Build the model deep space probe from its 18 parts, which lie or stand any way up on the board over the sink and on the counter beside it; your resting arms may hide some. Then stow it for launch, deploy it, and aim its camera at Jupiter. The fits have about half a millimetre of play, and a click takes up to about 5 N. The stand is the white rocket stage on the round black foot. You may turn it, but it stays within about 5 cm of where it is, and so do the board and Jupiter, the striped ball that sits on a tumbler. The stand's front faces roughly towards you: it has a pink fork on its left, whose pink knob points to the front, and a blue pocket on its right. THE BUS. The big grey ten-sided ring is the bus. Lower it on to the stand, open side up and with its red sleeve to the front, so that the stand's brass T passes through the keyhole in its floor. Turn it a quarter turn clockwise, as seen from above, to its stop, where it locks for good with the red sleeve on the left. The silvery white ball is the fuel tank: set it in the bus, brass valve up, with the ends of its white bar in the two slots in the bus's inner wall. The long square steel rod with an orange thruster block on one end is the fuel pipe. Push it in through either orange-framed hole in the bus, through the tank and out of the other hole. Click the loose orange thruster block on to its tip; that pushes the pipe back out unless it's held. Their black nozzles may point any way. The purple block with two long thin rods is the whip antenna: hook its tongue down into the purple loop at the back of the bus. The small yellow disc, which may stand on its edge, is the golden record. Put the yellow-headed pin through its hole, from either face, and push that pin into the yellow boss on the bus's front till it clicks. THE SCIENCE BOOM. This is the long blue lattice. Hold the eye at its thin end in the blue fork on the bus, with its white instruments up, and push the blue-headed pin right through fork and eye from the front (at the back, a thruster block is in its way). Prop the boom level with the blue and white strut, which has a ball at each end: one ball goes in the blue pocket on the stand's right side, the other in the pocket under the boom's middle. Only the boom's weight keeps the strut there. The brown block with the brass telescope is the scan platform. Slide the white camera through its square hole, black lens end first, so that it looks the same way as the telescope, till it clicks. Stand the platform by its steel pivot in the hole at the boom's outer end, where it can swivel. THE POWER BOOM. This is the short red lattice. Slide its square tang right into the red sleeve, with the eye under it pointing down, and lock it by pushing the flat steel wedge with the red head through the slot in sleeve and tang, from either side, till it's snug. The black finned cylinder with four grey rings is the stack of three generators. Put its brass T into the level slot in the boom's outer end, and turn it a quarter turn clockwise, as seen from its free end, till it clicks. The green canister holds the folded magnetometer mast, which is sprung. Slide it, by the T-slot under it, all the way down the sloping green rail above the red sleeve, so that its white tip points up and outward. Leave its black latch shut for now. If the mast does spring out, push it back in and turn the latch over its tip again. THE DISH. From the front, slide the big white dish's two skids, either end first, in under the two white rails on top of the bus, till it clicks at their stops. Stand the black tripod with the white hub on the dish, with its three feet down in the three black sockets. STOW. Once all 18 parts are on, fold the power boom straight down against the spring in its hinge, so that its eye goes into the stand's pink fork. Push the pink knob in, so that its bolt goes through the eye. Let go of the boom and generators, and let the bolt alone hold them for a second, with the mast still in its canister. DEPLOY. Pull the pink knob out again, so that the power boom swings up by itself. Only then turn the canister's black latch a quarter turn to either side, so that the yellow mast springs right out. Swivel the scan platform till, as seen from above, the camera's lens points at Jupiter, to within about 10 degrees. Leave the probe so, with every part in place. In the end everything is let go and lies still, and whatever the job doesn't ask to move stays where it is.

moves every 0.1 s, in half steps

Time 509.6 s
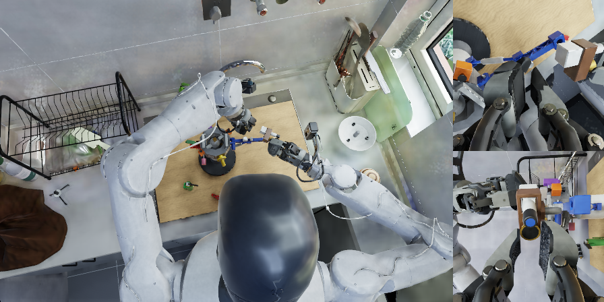C571 R532749338417499556498600498019e640727251 L517749347534594497589467468000e448666293

R505494509
hold
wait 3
R497504499499496498490
R497512499499492498490
R499512503499494498490
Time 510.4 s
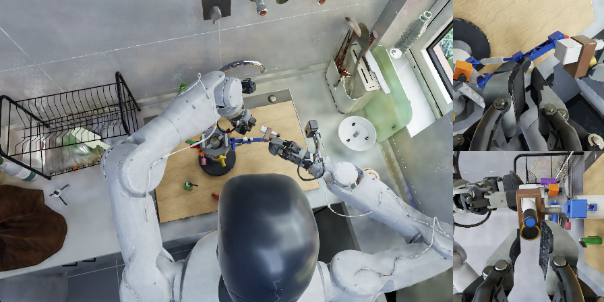C571 R532750339415501553500600498019e640727252 L517749347534594497589467468000e448666293

R499510503
R498510501
R499510498
R499512498
R499512498
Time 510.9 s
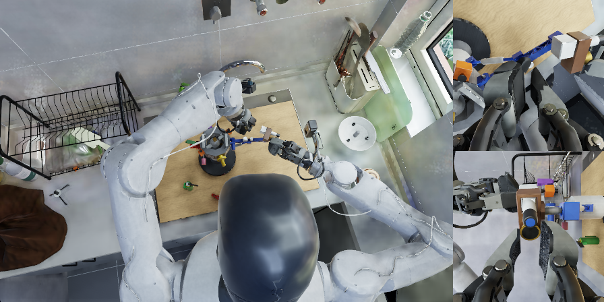C571 R532752339415501553500600498019e639727252 L517749347534594497589467468000e448666293

R499512498
R499508498
R499504498
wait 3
R500508500
R500514500500498500490
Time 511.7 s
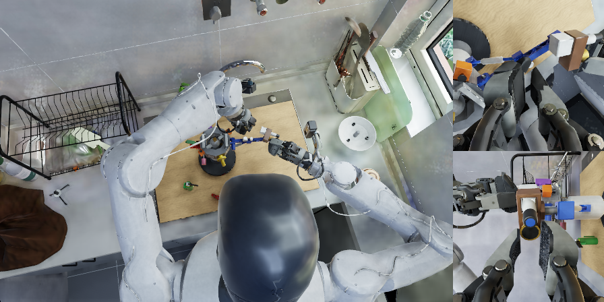C571 R532754339415501553500600498019e639728253 L517749347534594497589467468000e448666293

R500514500
R500512500498498501490
R500512500
R500510500
R500504500
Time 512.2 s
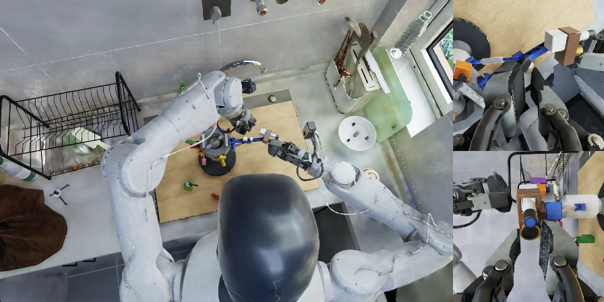C571 R532756339414501552500600497019e638729253 L517749347534594497589467468000e448666293

hold
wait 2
R500500500500498500514
R500500500500498500509
R500500500500500500506
hold
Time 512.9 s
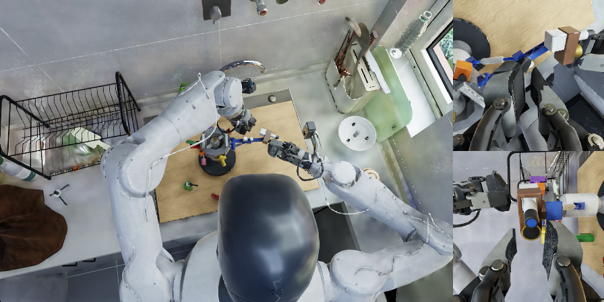C571 R532757339414501551500600497028e639728253 L517749347534594497589467468000e448666293

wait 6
R516500492
R530500484
R543502478
R549502472
R532504483
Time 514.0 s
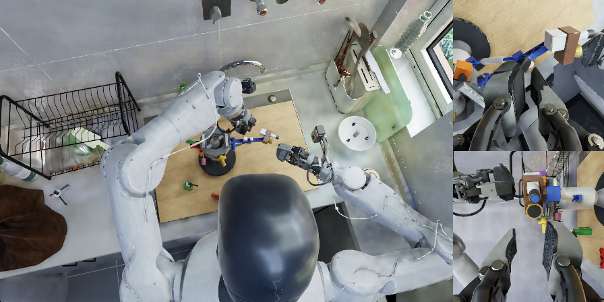C571 R540756335414501551500600498028e641725247 L517749347534594497589467468000e448666292

R513504494
hold
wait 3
L502478487501504497538
L504458472503506493538
L504436457504508491528
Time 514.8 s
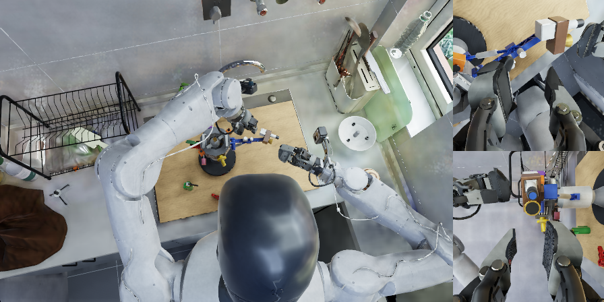C571 R541756334414501551500600498028e641724246 L518744343536593497587465465033e445663290

L503428449505510490508
L504432453506510491500
L504442460505508492500e456484475
L502468477502504496500e469498491
L501490490
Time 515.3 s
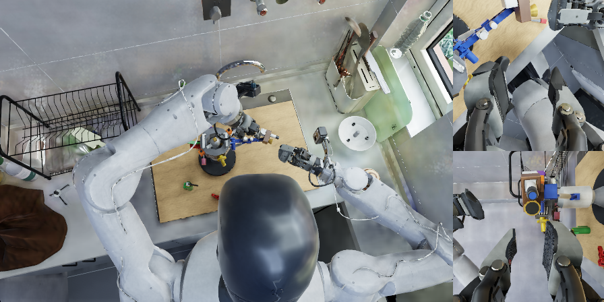C571 R541756334414501551500600497028e641724246 L519731335542591498582461459037e437658284

L498502497
L497502499
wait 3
L497506495499502503500e498502501
L495520484500508507500e500504504
L492542468498516513500e505508509
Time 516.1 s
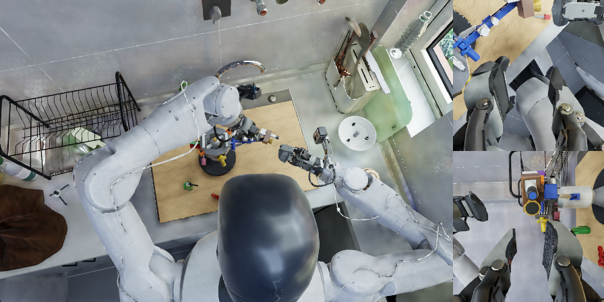C571 R541756334414501551500600497028e641724246 L518734333538592496582464455037e437658285

L488560451497526518500e510512513
L483574438499534524500e513516518
L476582430499542529500e517518520
L470586425497548530500e519522523
L464586423498552532500e520526525
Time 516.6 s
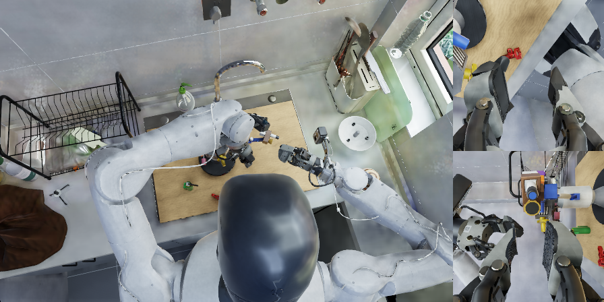C571 R541756334414501551500600497028e641724246 L510753318511599488568483428037e440663289

L460582424501556532500e520528525
L459574426503560531500e522530524
L460566435503562528500e522532524
L463558443504564526500e522534524
L469550453507564524500e521534522
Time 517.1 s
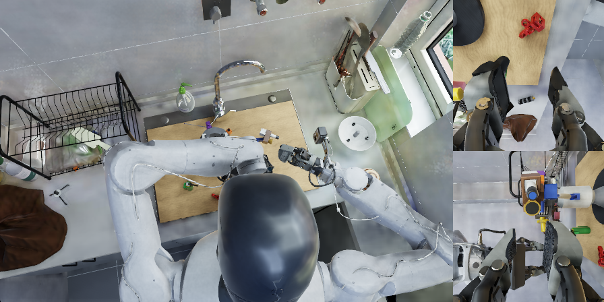C571 R541756334414501551500600497028e641724246 L499770304479598497521501402037e446671295

L479540462507562519500e522534520
L489532467508558516500e520532518
L498526473510552513500e519530516
L504520476510548508500e517528513
L507514481508542505500e512524512
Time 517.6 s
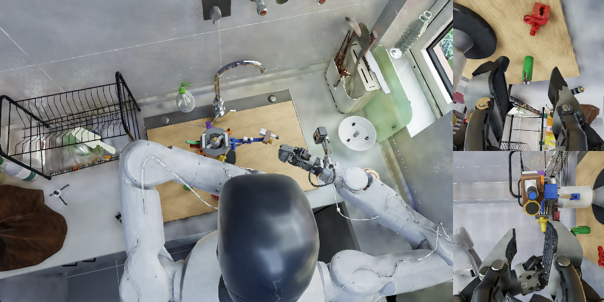C571 R541756334414501551500600497028e641724246 L497777299471594519473511404037e451678299

L509510485507534503500e510520508
L510506489506524501500e509514506
L506504491503514501500e505508504
L501502494500506500500e501504502
hold
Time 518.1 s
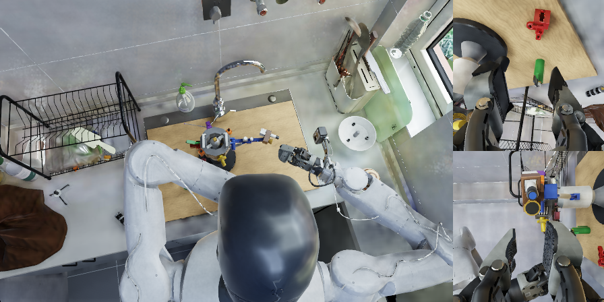C571 R541756334414501551500600497028e641724246 L499778297473593527459514410037e452681301

hold
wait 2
L499518498497502502500
L498538497493504504500
L495556496490506506500e536498497
L493564497487508506500e543494494
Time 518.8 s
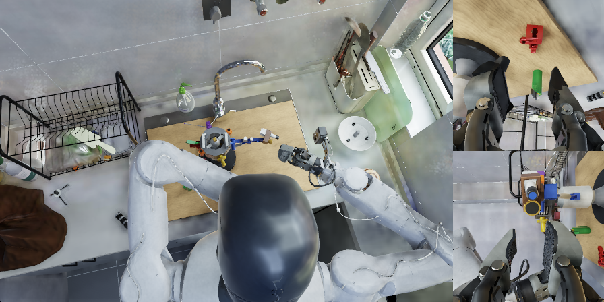C571 R541756334414501551500600497028e641724246 L499786296473594522455507411037e456683301

L489554505491506508500
L490546504493504507500
L497528499
L497510499e514494496
Le511488495
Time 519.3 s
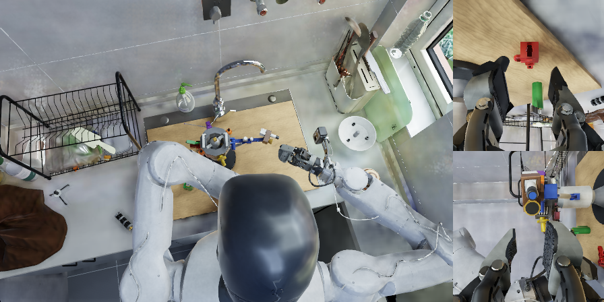C571 R541756334414501551500600497028e641724246 L498794296470594518452502412037e461685301

L498498504
hold
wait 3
L491526505
L484550508
L480556505
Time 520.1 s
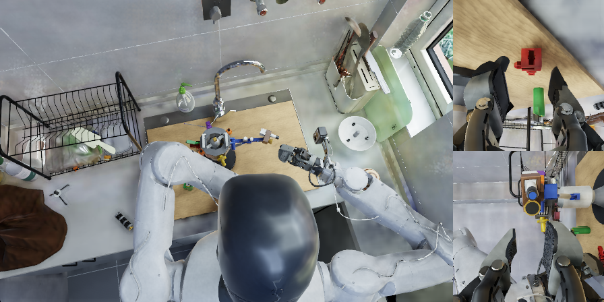C571 R541756334414501551500600497028e641724246 L496800298470594519452502412037e461687302

L483550506
L487536506e509518504
L490526504e508512502
L497512502
L500504500
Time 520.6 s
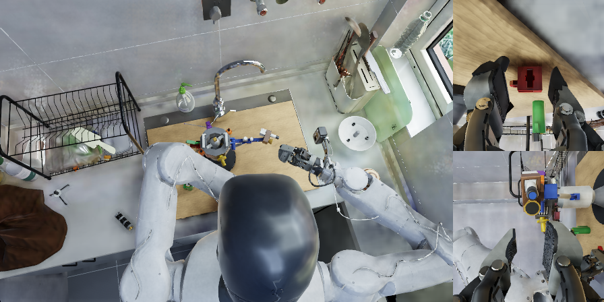C571 R541756334414501551500600497028e641724246 L493807298470594518452502412037e463690303

hold
hold
L500500500500500500463
L500500500500500500463
L500500500500500500476
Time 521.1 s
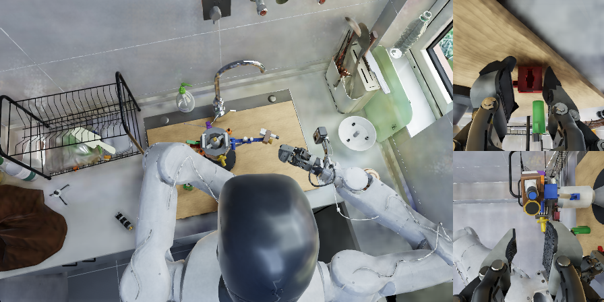C571 R541756334414501551500600497028e641724246 L493807298470594518452502412025e462690302

L500500500500500500476
L500500500500500500476
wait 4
L500488500
L500474500
L500458500
L500448500
L501466502
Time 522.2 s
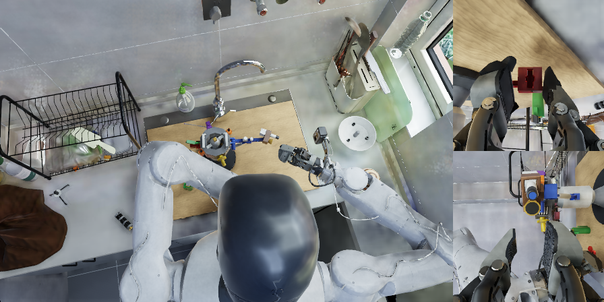C571 R541756334414501551500600497028e642724246 L493799299470594518452502412025e460685302

L501488502
L499500498
hold
R496494486509494492500
R492486472517488485500
R487474456526482477500
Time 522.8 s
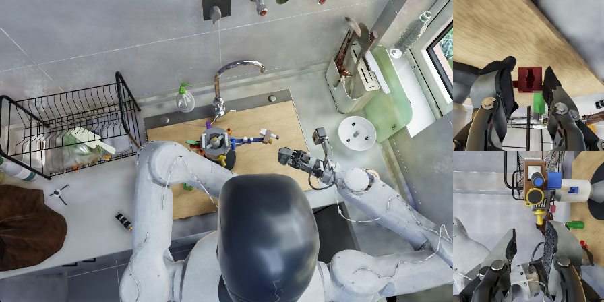C571 R540755330411504546508600506028e642723245 L493798299470594518452502412025e459685301

R484468447533480473500
R481464446536478471500 L508494490491492494490
R478466450537476468500 L516488483484484486490
R467470469537476468500 L525482480479474478490
R456476485535476469500 L531480474476468473490
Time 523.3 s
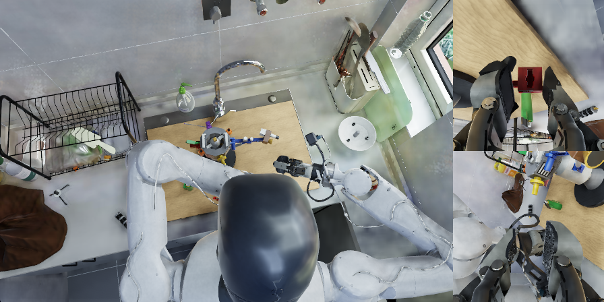C571 R533750318407520530531587539028e643719243 L497796294479598503464495407025e451685302

R438482506535474469500 L534478475474466469490
R427486519537474468500 L534478472471466468490
R422486527537474468500 L534478472471466468490
R421486528535474469500 L533478473471466468490
R419486529535474469500 L532476471471466468490
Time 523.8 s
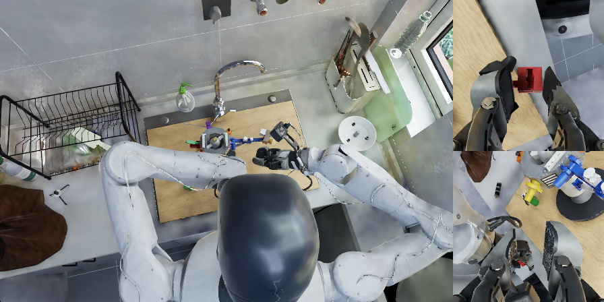C571 R517749323411542519542558570028e635723264 L505790287511596475490476403025e433689301

R418486527537474468500 L533476470472466470490
R418488527537474468500 L533476470470466471490
R418490527535474469500e420490594 L532476471469466470490
R420492526534474467500e414482589 L532476471471466468490
R417490525534474467500 L530478469472466470490
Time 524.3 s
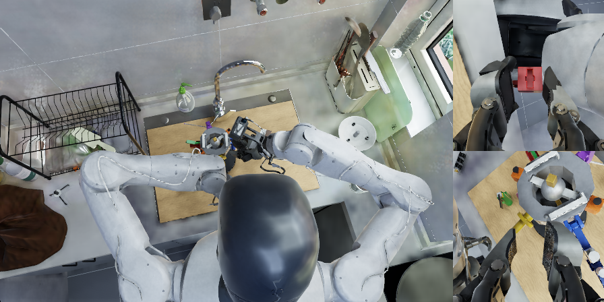C571 R499749331424562517536520591028e616720287 L514784278546580461509452413025e417698296

R417490525536474466500 L530478469470466471490
R419492524536474466500 L530476472469466470490
R419494524536474466500 L514476484472466470490
R420494526536474466500 L499476494476464473490
R421494525533476466500 L472476515480460475490
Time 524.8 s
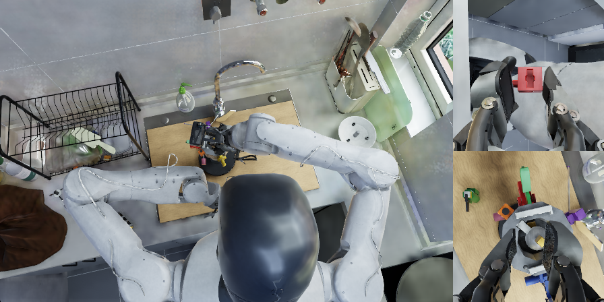C571 R481748339441577524515482597028e592708300 L519777275577554464518429431025e402707285

R424494526533476466500 L451474530484458477490
R434496519528480473500e403472510 L433474551487452480490
R446496515524484478500e420482504 L424472556486452478490
R469498507512490488500 L417472560487452480490
R487498501 L417474563487450480490
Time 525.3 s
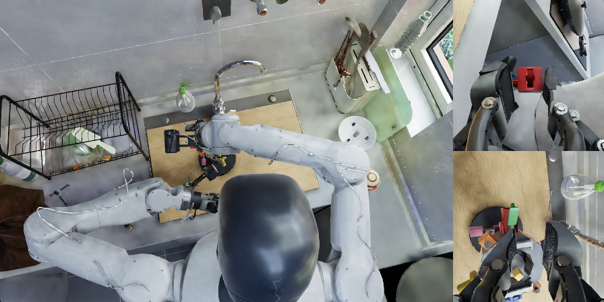C571 R469747343452582531496463593028e573701303 L502769287594533495526418450025e384708259

L418472562487450480490
L417474560487450480490
L417470560489450479490
L416472561486452478490
L416472561486452478490
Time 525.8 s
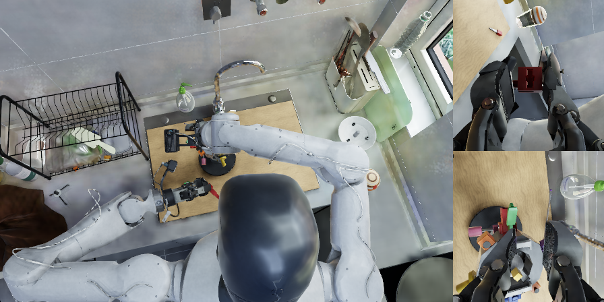C571 R469747343452582531496463593028e573701303 L482761303593515534525407472025e379707235

L414476562490450480490
L415474560490450480490
L418472558487452480490
L418472558488454477490
L418472558489454479490
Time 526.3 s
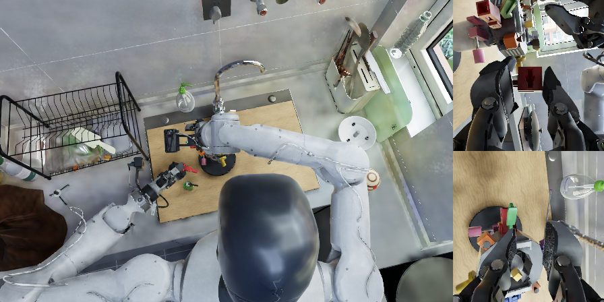C571 R469747343452582531496463593028e573701303 L460753320571504571514401492025e380706223

L422474557490456480490
L428476554490458480490
L451500549493468485490
L472520546496476490490
L495552545495486496490
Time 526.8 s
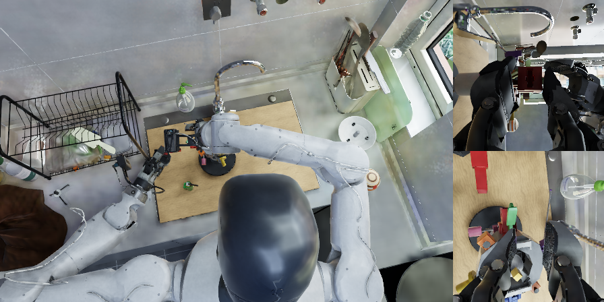C571 R469747343453582531496463593028e573701303 L447753334546501589502400500025e380707227

L511570545496494498490
L520572537
L520566528
L511540514
L504516502
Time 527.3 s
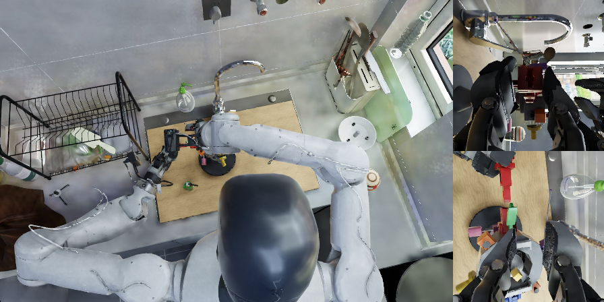C571 R469747343453582531496463593028e573701303 L451766341545502589501400502025e381709248

hold
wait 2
L502502499
L506502499
L509502499
L511500498
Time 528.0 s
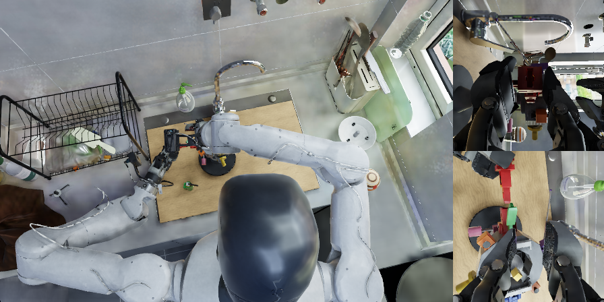C571 R469747343453582531496463593028e573701303 L451766341545502589501400502025e381709249

L511500498
L509500499
L509500499
L509500499
L509500499
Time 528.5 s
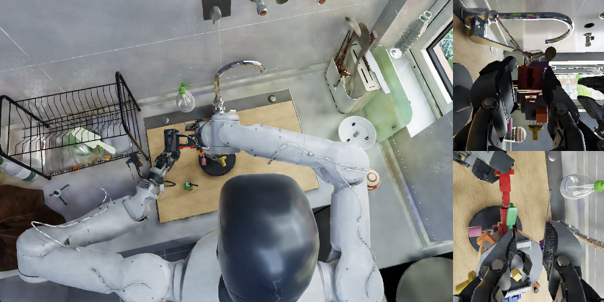C571 R469747343453582531496463593028e573701303 L453766341545502589501400502025e381709250

L507500500
L510500501
L510498501
L513498499e499508498
L509500499
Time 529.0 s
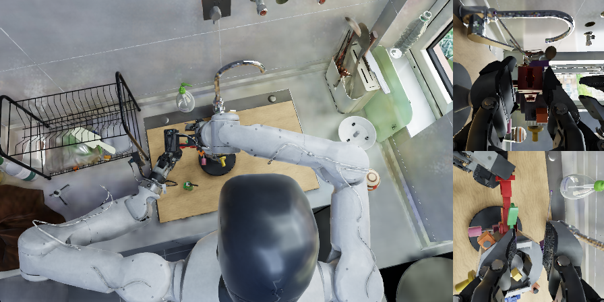C571 R469747343453582531496463593028e573701303 L454766341545502589501400502025e381710251

hold
hold
hold
hold
L504500500500502500490
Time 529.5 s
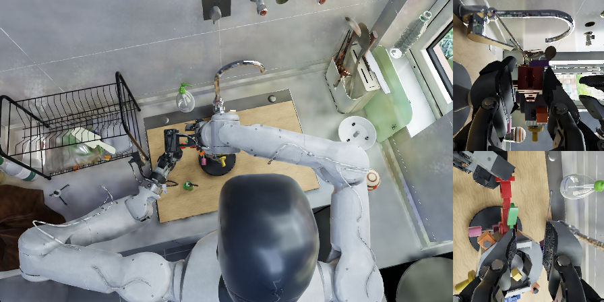C571 R469747343453582531496463593028e573701303 L455766341545502589501400502025e381710251

L507500500
L508500502
L508500502
L506500501501502502490
L507500500
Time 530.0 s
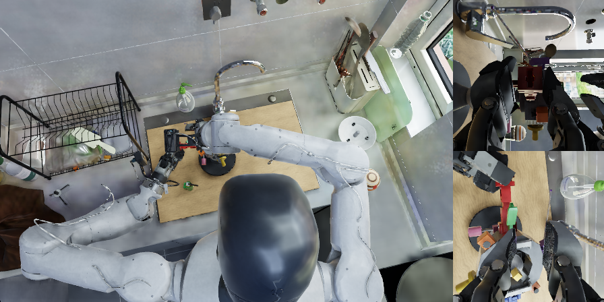C571 R469747343453582531496463593028e573701303 L456766341546502589501400502025e382711252

L508500502
L509500504
L508500502
L506500501
L507500500
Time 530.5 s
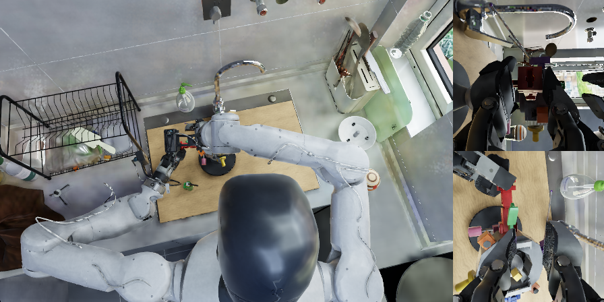C571 R469747343453582531496463593028e573701303 L458766342546502589502400501025e382711253

L510500501
L507500500
L504500500e500508496
Le499508494
hold
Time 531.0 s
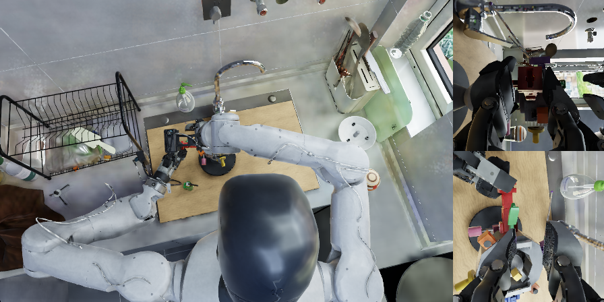C571 R469747343453582531496463593028e573701303 L459766342546502589501400501025e382712253

hold
hold
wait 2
L503500501500502500514
L503500501500502500509
L502500499502500499506
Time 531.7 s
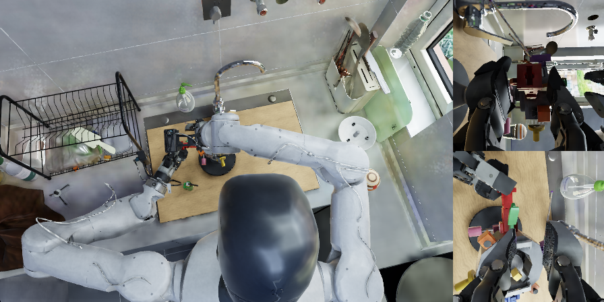C571 R469747343453582531496463593028e573701303 L459766341547502588502400501033e382712253

hold
hold
L495500503
L495500503
hold
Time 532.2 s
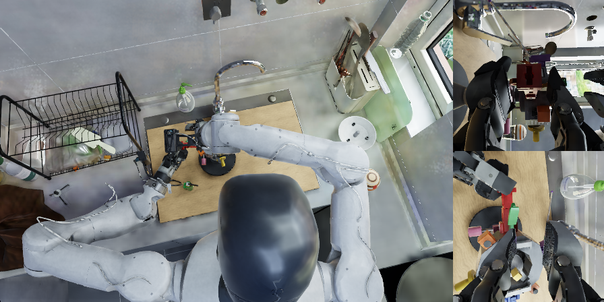C571 R469747343453582531496463593028e574701303 L459766342547501588501400501033e382712252

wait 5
R515502482 L492500486
R531506462500496500500 L485500472
R550508441500494500500 L480502456
R564510428497494499500 L476500449
R569512418497492499500 L485502467
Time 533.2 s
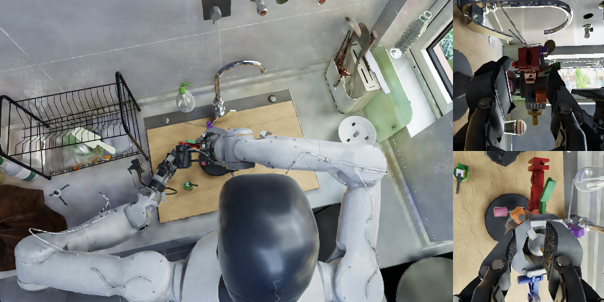C571 R479749330452583529492463592028e585702301 L454766334546501589501400501033e380710245

R572512418498492501500 L495502489
R581522426493500497500 L503498498
R589532438489508493500
R594544461484518489500
R598556480482526485500
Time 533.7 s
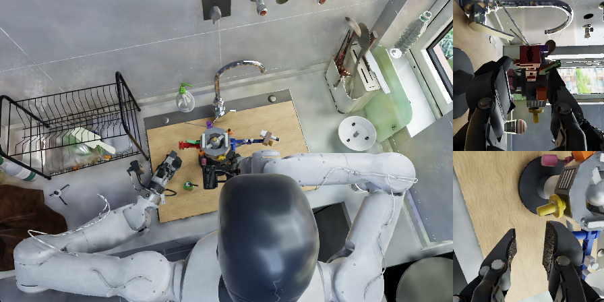C571 R498755316457587525494470595028e602704297 L454766333546501589501400501033e380710244

R596562492481532484500
R596564495478534483500
R596564495477534481500e537494477
R596564495477534481500e535488476
R596562500480534482500
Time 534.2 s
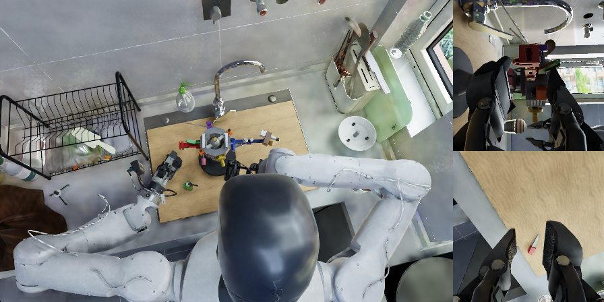C571 R525773314480597516522489597028e612705291 L454766333546501589501400501033e380710244

R598562498480536482500
R597564497478536483500
R596564495478534483500e525494480
R594562496478534483500e518486484
R593558502480534482500
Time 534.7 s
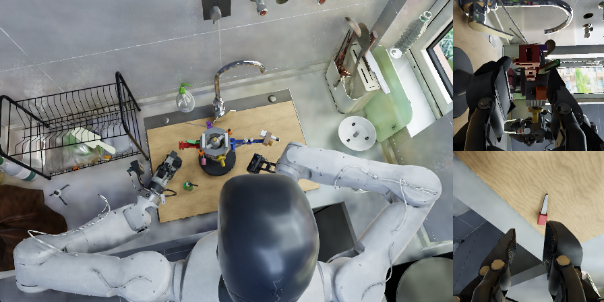C571 R548788313498600500549501587028e618706286 L454766333546501589501400501033e380710244

R575548500483528484500
R562540497485524488500
R533522496492514495500e501490497
R511510498e500486500
hold
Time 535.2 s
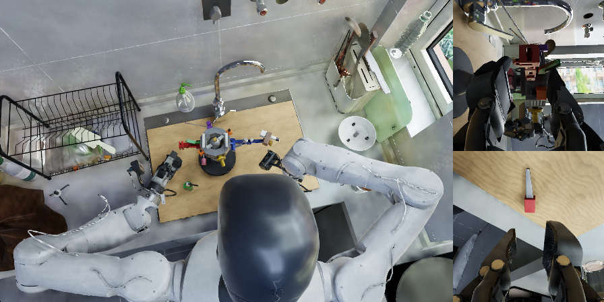C571 R558795312505600492561503580028e620706285 L454766333546501589501400501033e380710244

hold
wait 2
R502526496499500506500
R506552494497502511500
R510562489497502507500
R508556490498502504500
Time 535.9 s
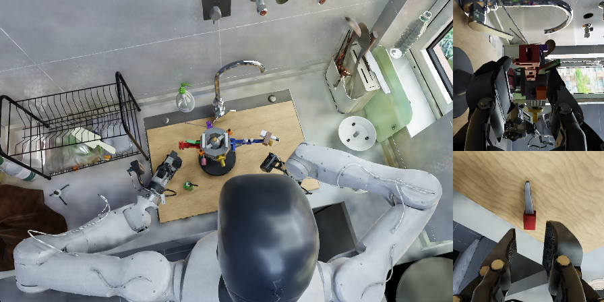C571 R559804312499600492561507579028e621710284 L454766333546501589501400501033e380710244

R504540491
R504528495e494502506
R502514499e494494506
R502504499
hold
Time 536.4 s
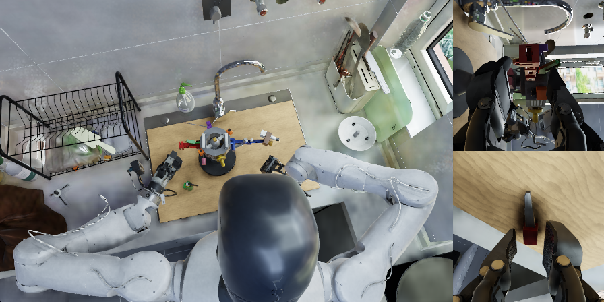C571 R559809311499600491561508579028e621711285 L454766333546501589501400501033e380710244

hold
R500500500500500500472
R500500500500500500472
R500500500500500500485
R500500500500500500487
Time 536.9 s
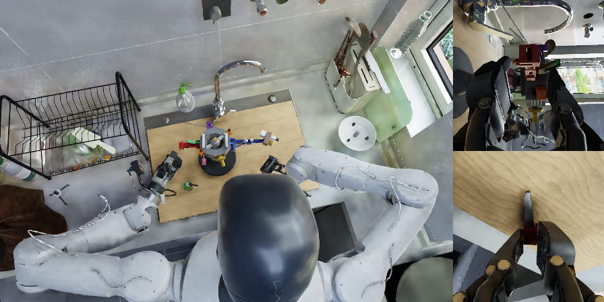C571 R559809311499600491561508579014e621710285 L454766333546501589501400501033e380710244

R500500500500500500487
R500500500500500500487
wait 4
R500488500
R500474500
R500456500
R499446503
R498466504
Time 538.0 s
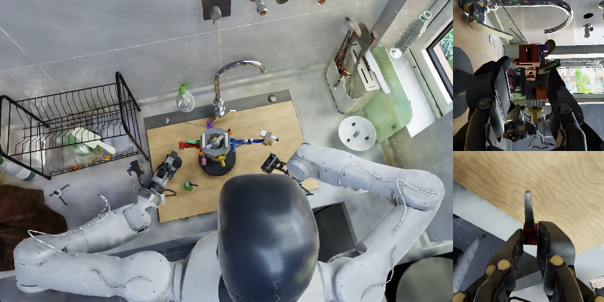C571 R559801311499600491561508579014e622708284 L454766333546501589501400501033e380710244

R499488503
hold
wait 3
R501498513499512498490
R502498527499526498490
R503500543501538497490
